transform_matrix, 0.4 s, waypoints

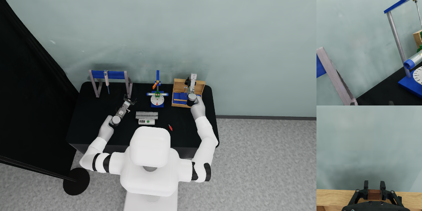R 762 -238 192, 97 -2 -25, -2 -100 -1, 24. L 585 226 126, 95 -31 -9, -32 -88 -36, 69. Camera -157 -39 1333, 49 3 -87, 8 -100 1
right matrix: 0.254 -0.020 0.967 0.762 -0.012 -1.000 -0.017 -0.238 0.967 -0.007 -0.254 0.192; gripper: 0.024
left matrix: -0.028 -0.320 0.947 0.585 -0.370 -0.877 -0.307 0.226 0.928 -0.359 -0.094 0.126; gripper: 0.069

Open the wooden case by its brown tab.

right matrix: 0.265 -0.022 0.964 0.771 -0.005 -1.000 -0.021 -0.239 0.964 0.000 -0.265 0.184; gripper: 0.020
